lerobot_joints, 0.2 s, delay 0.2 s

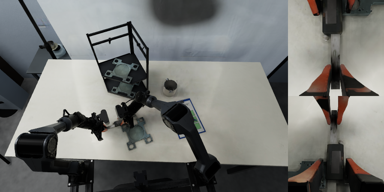R joints 35 135 -90 52 52 -106, 269 120 18, -26 58 -77, 92 38 -2, 40. L joints -6 88 -27 -39 27 98, 227 212 13, 14 -33 -93, -92 -38 0, 14. Camera -102 -38 920, 52 2 -86, 2 -100 -2
{"right_j1.pos": 35.2, "right_j2.pos": 134.8, "right_j3.pos": -90.1, "right_j4.pos": 52.2, "right_j5.pos": 51.6, "right_j6.pos": -106.4, "right_grip.pos": 40, "left_j1.pos": -6.2, "left_j2.pos": 87.7, "left_j3.pos": -26.7, "left_j4.pos": -39.2, "left_j5.pos": 27.5, "left_j6.pos": 98.5, "left_grip.pos": 14}

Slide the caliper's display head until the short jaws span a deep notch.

{"right_j1.pos": 34.9, "right_j2.pos": 134.6, "right_j3.pos": -89.8, "right_j4.pos": 52.9, "right_j5.pos": 52.0, "right_j6.pos": -107.3, "right_grip.pos": 41, "left_j1.pos": -6.2, "left_j2.pos": 87.7, "left_j3.pos": -26.7, "left_j4.pos": -39.2, "left_j5.pos": 27.5, "left_j6.pos": 98.5, "left_grip.pos": 0}
